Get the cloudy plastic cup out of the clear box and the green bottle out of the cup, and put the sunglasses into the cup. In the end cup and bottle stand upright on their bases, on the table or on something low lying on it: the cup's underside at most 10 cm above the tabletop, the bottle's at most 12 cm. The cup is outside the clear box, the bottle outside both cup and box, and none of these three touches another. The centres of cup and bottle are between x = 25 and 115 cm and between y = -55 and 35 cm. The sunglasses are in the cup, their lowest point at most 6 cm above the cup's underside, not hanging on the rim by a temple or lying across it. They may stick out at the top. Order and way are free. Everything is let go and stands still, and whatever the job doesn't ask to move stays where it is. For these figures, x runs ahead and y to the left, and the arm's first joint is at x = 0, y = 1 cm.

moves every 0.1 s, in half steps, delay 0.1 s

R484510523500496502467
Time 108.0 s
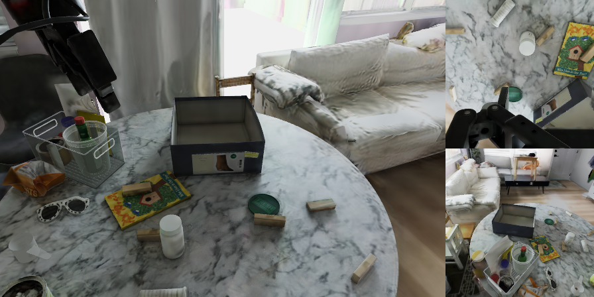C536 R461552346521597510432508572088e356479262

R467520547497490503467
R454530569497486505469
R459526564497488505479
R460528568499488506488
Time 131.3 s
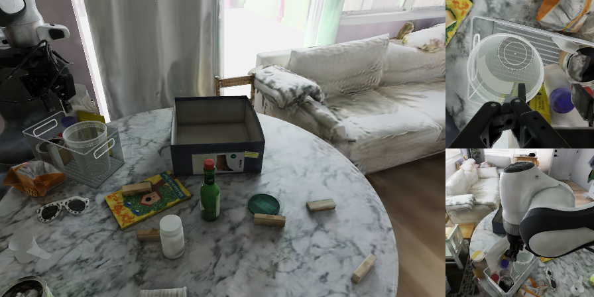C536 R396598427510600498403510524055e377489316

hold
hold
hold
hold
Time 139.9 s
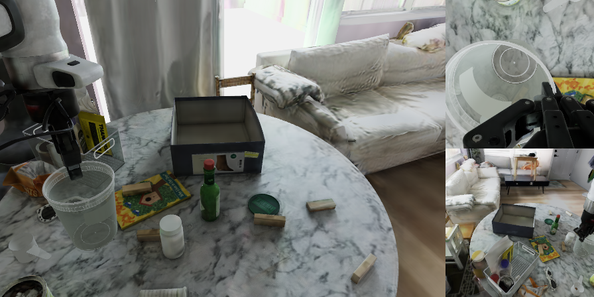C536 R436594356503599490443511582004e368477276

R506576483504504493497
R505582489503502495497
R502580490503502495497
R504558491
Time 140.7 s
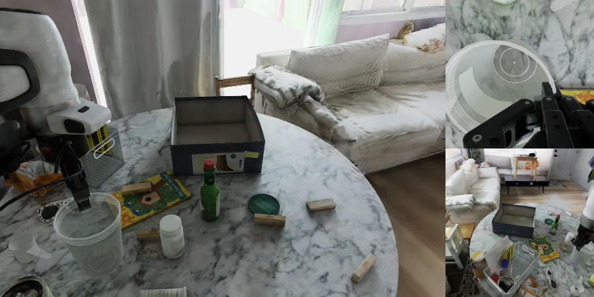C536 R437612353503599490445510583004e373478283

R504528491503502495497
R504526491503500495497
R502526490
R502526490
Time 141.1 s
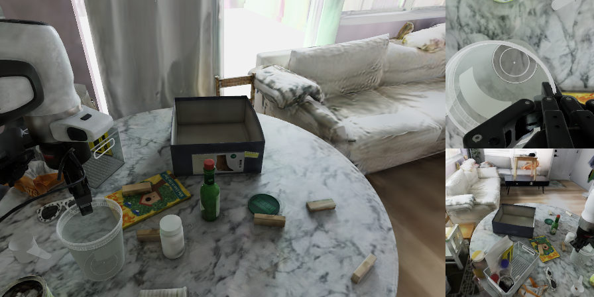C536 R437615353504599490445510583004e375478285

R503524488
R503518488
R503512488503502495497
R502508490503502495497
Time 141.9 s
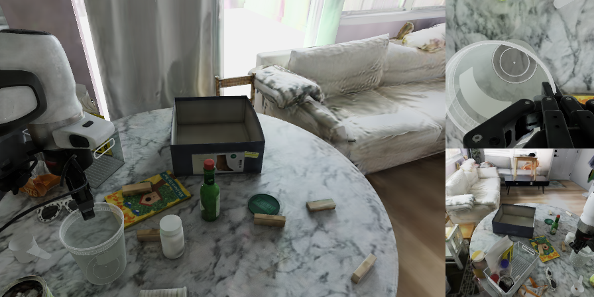C536 R437618353504599490445510583004e376479287

R498500491
R496500493
R496500493
R497500495
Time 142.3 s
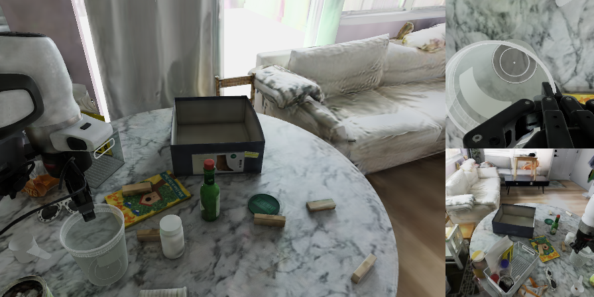C536 R438619352506599492446510584004e376479286

R497500495
hold
hold
hold
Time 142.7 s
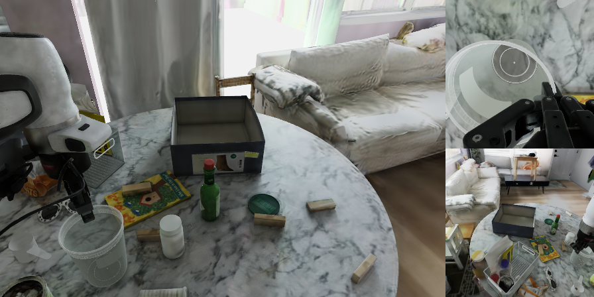C536 R438619352506599492446510584004e376479286

hold
R498500501500500502527
R498500501500500502527
R498500501500500502525
R501498504500500500516
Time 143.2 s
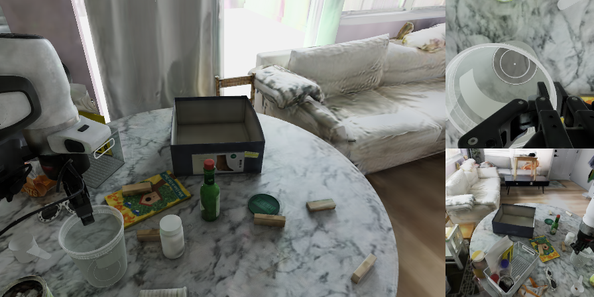C536 R437619351506599491446510584018e376479286

R503496505500500500507
R502496507
R502496507
R503496505
R503496505
R503496505
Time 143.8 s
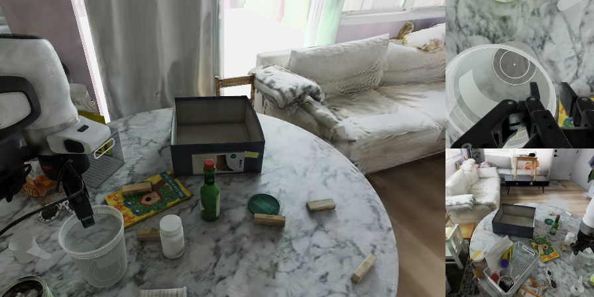C536 R437619351506599491446510584030e376479286

R501498502
hold
R497456503
R494412507
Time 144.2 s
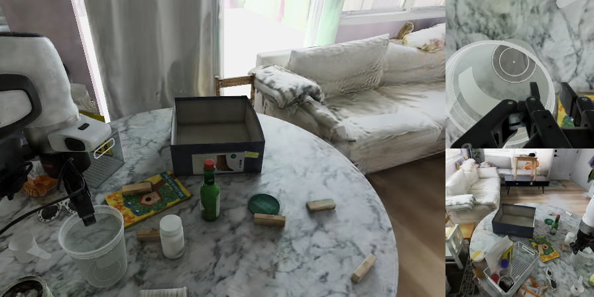C536 R437618352506599491446510583030e375478285

R488390522501504504500
R479386534502508509500
R472426538501516519500
R471468542501524529500
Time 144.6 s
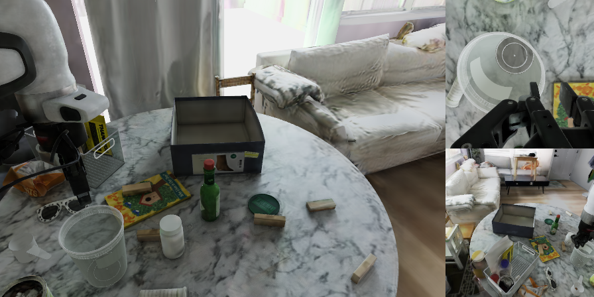C536 R437604354504599490449510585030e371478281

R471510548499530535500
R478536554498532539500
R484552556496534540500
R490558557496536542500
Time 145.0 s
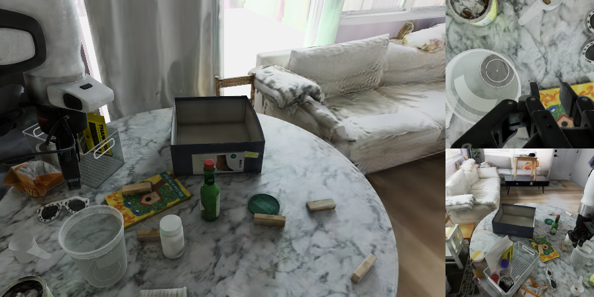C536 R431602360487599492460502591030e373478284

R494558556496538540500
R496556557494538540500
R496556557494538540500
R496558557494538540500
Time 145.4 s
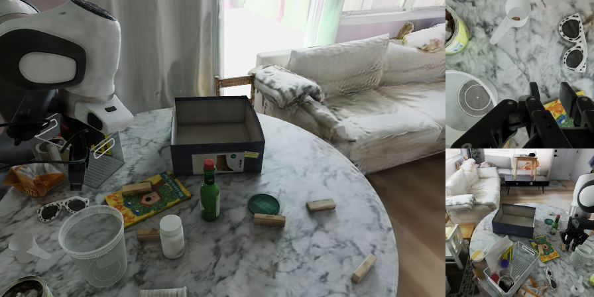C536 R428608367466594494476497597030e382482294

R496560557496538540500
R496564557494538540500
R497564553495538538500
R500560549494534532500
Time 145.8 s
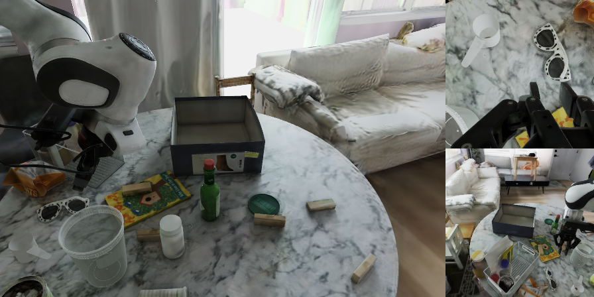C536 R425615374448585501494496600030e391487304

R501554544495530528500
R501546537496524524500
R502536532495520519500
R503530528496516516500
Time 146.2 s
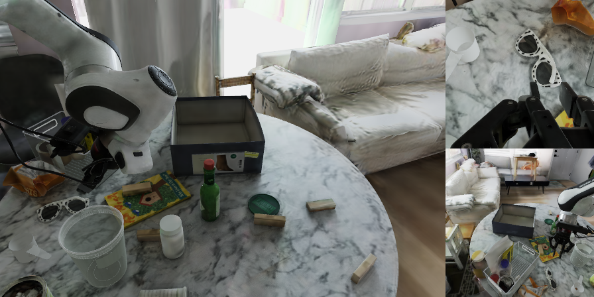C536 R424621379438578507507497600030e398493310

R504528524497516512500
R503526521497514512500
R501526519497514512500
R502526517497514512500
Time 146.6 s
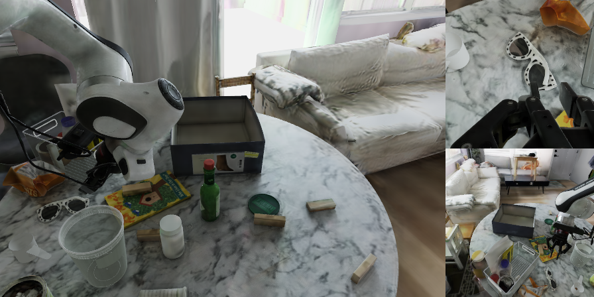C536 R423624382433574510513498599030e401496313

R504524516496512509500
R505520512497510505500
R506516508497508503500
R507512506497506503500
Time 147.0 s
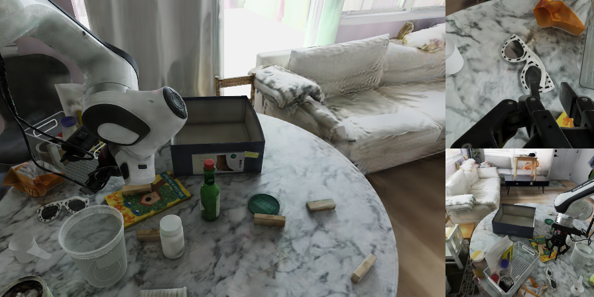C536 R422626384431571512516499599030e403498314

R507510504497506503500
R507512504498506501500
R505512503
R503510503
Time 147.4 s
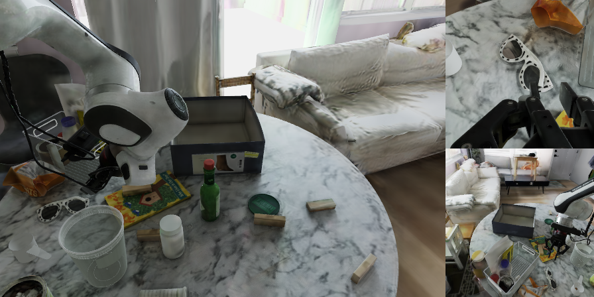C536 R423627384430571513518500598030e403499314

R503506503
R503502503
R502500500
hold
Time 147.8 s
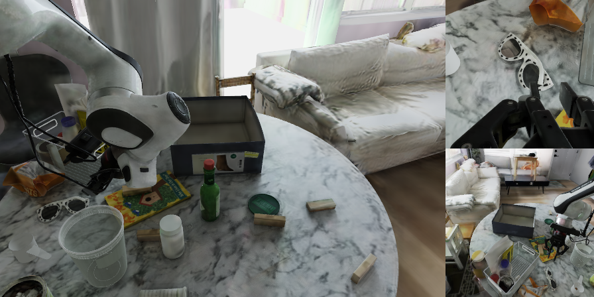C536 R423628384430570513519500598030e404500315

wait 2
R483518502
R470534505500502500500
R464540505
R458546502500504500500
R461542498
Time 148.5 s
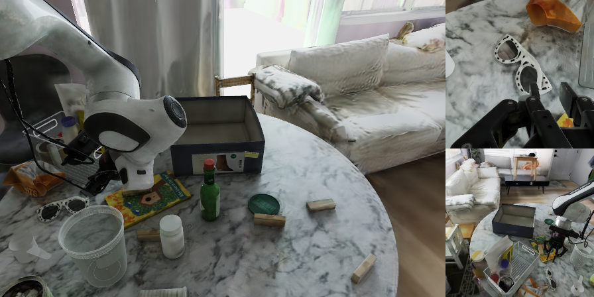C536 R421630386430570514520500598030e404501316

R466536497
R472530497
R479522495
R481518495
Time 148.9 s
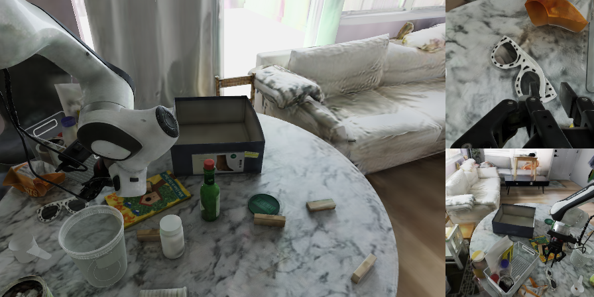C536 R417635387430570515522501597030e404502317

R481518495
R481520495
R479522495
R479522495
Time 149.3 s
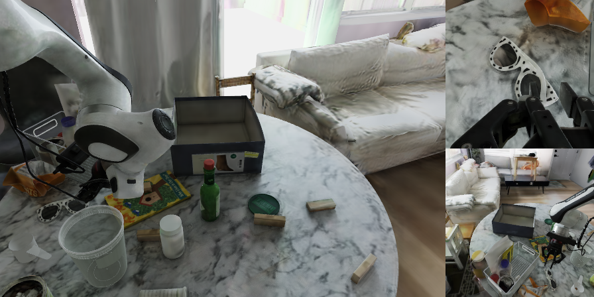C536 R415637387430570515523502597030e404502318

R483518494503496497500
R487512493503496497500
R491508494503496497500
R491508494503496497500
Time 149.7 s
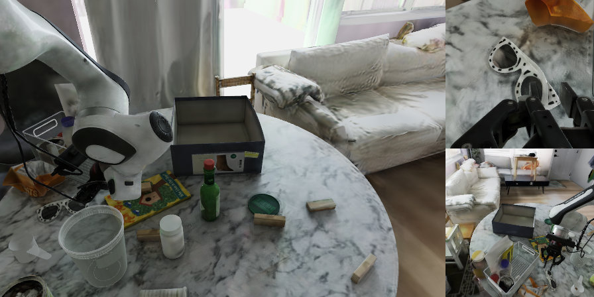C536 R414638387430570515523502597030e404503319

R491508494503496497500
R493506494
R495502495
R499500496
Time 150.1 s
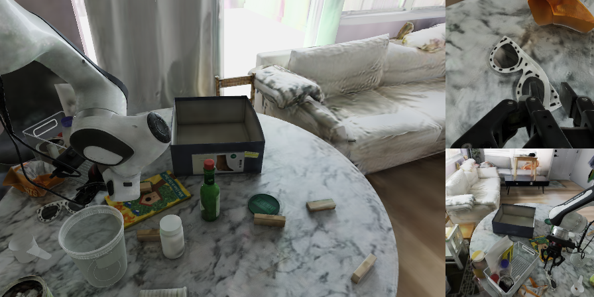C536 R413639387430570515521501598030e404503319

R501498496
R503496497
R503496497
R500494498
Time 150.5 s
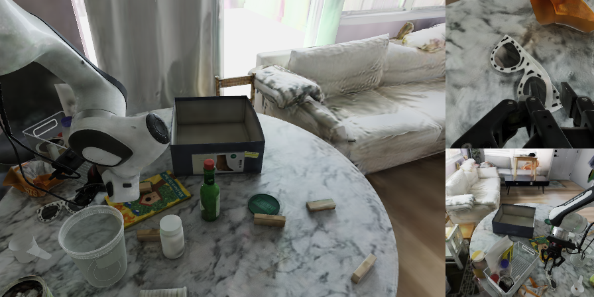C536 R413640387430570515521500598030e404503319

R500494498
R498494500
R498494500
R498496500
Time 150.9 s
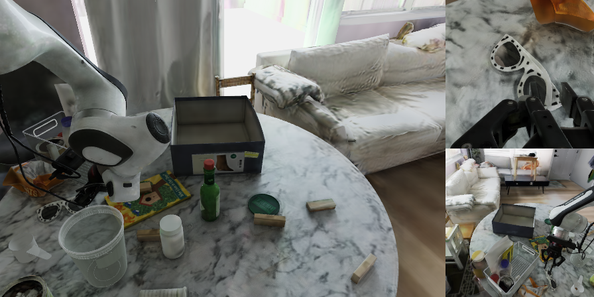C536 R413639387431571515521500598030e404502319

hold
hold
hold
hold
R500500500500502500470
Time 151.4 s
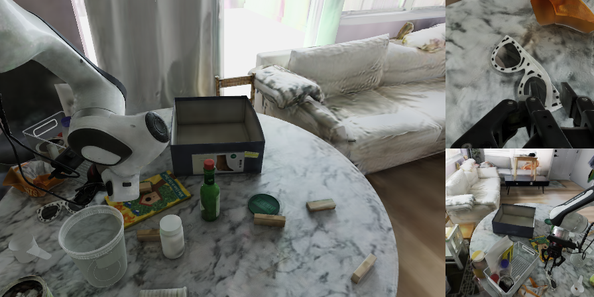C536 R413639386431571515521500598030e403502319

R500500500500502500470
R500500500500500500472
R500500500500500500482
R500500500500500500491
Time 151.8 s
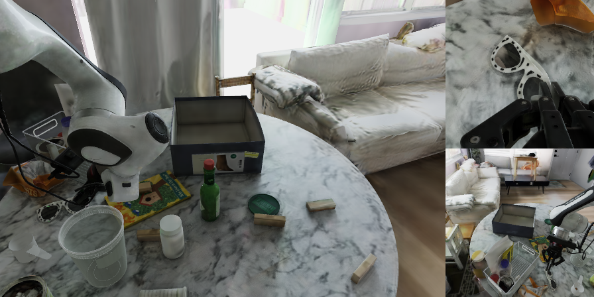C536 R413639386431570515521500598009e403502319

R500500500500500500493
R500500500500500500493
R500500500500500500493
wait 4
R500456500499502496493
R500410500496506491493
R500372498491514477493
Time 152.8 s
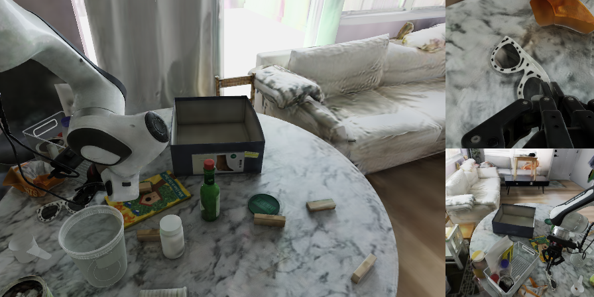C536 R413638387431571516522500598007e402500317

R499348496486522467493
R497342487482524458493
R494344482479526453493
R496352476479528453493
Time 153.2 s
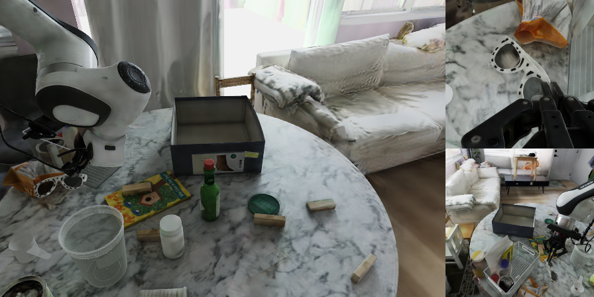C536 R414617389443580518531501595007e391489307

R500360475479530453493
R507374471481530454493
R514384469481532452493
R524400463481532452493
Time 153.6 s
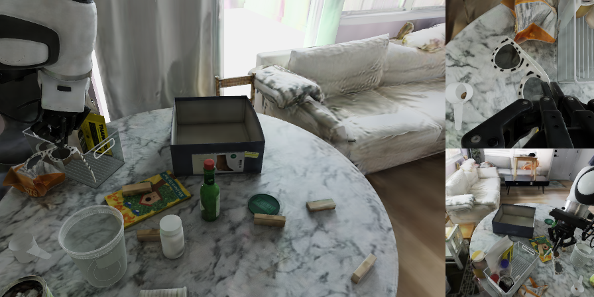C536 R414596387465592516544501590007e376480290

R529410458483530452493
R539426450483530452493
R548438442483530452493
R558454432481530452493
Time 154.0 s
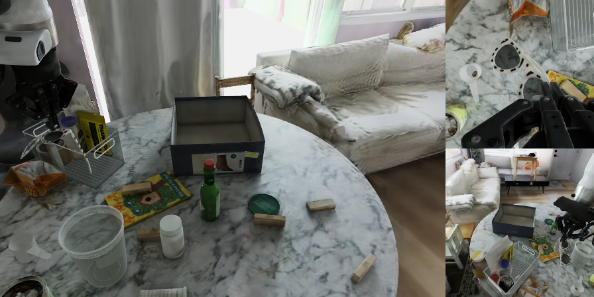C536 R417582382488599511557497582007e366477277

R565466424481530452493
R550480440486522466493
R551490437487522468493
R558494432487522468493
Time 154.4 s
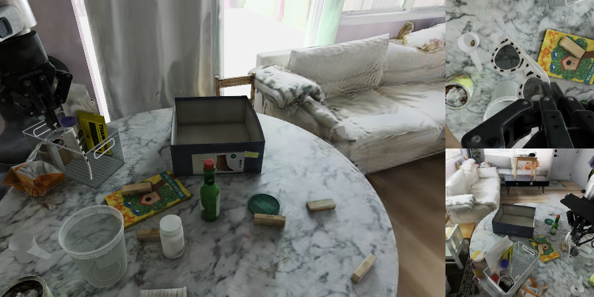C536 R424577372509600504566491574007e359477270

R560498435487520468493
R563502431487518468493
R563504431488518466493
R562504433490518466493
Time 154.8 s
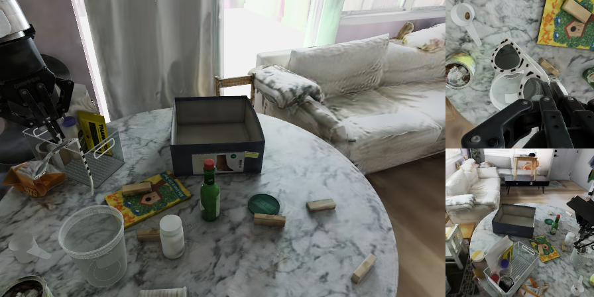C536 R431577362522598497572487568007e355478267

R550502451492512473493
R543500459493510478493
R540498465495508478493
R541498469495508480493
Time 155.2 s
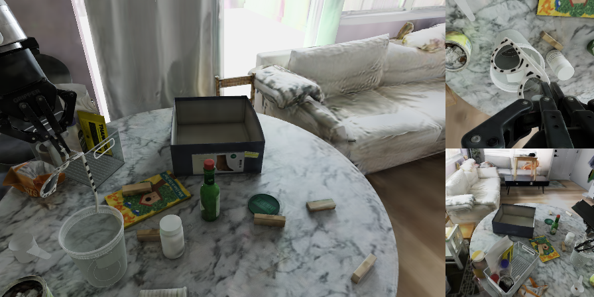C536 R437579354531595491575482564007e352479266

R538498472495508480493
R535496478494506482493
R531496483496504484493
R528494487495504486493
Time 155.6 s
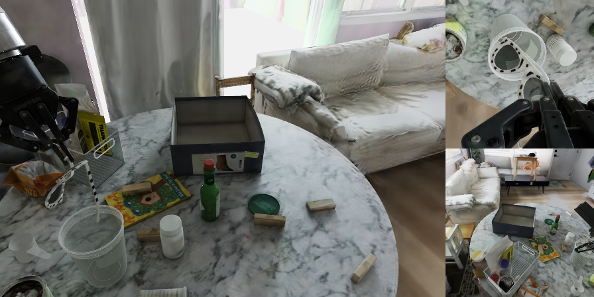C536 R440579349536592487576478561007e350479266

R528494488497504487493
R528494488497502487493
R527494490497502487493
R524494494497500489493
